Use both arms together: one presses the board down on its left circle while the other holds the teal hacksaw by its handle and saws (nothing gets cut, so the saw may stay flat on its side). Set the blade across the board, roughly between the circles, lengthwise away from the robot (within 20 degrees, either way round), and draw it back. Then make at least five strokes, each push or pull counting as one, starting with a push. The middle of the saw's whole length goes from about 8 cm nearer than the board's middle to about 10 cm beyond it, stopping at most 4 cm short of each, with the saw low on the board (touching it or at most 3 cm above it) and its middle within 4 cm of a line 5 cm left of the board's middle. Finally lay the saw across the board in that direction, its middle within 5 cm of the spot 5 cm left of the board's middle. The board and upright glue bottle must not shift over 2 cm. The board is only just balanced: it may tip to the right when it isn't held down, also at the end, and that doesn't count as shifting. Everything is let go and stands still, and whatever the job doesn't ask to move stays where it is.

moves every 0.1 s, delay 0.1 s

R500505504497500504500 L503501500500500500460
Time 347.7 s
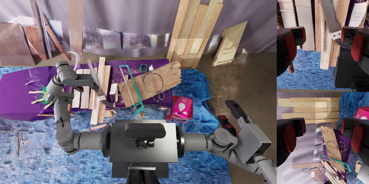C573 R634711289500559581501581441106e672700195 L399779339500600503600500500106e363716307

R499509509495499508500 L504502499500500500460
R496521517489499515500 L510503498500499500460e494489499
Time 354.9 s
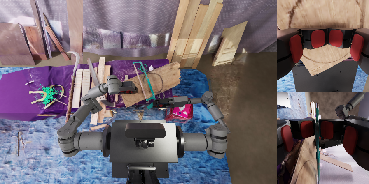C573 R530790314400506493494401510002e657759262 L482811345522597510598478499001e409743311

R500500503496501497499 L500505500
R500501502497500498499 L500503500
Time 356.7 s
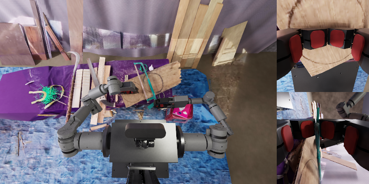C573 R531790312400508494492401512002e660758258 L483814345522597510597478499000e409745310

R511517456507504502499 L500501500
R509516463506504502499
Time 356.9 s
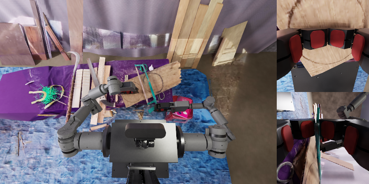C573 R533794301400506497494400506002e662757247 L483814345522597510597478499000e409745310

R507513472504504502499
R500501499500504500499 Le505504497
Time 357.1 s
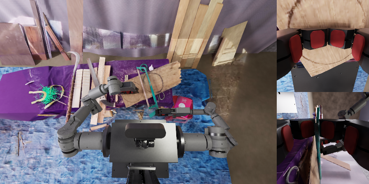C573 R535797296400505500495400503002e663757242 L483814345522597510597478499000e409745309

R494490524497503498499 Le505504497
R488481550493502497499 L499501500
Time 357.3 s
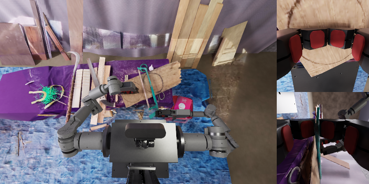C573 R533795299400506502494400505002e664756242 L483814345522597510597478498000e410746309

R485477565491501496499
R483479572490502496499
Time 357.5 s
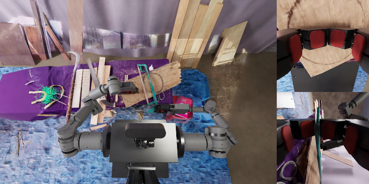C573 R530790313400509503491401512002e663756251 L483814345523597510597477498000e410746309

R483482573490502496499
R486488557493501496499
